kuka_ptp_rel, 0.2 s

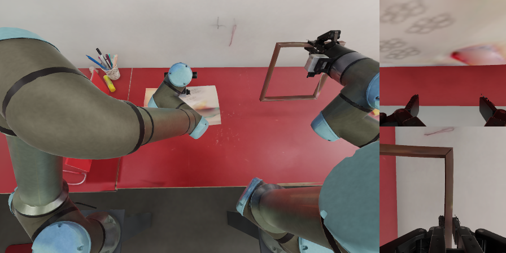R joints 52 -93 136 -191 -57 72, 570 -410 295, 90 0 -43, 43 0 90, 14. L joints 46 -54 108 -174 -64 -37, 665 33 31, 62 3 -78, -3 100 1, 87. Camera 89 8 746, 40 -2 -92, -2 -100 1

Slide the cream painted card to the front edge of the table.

R: GRIP(0.2)
L: PTP_REL {A1 -1.15, A2 0.93, A3 2.56, A4 -5.87, A5 2.83, A6 -0.24}
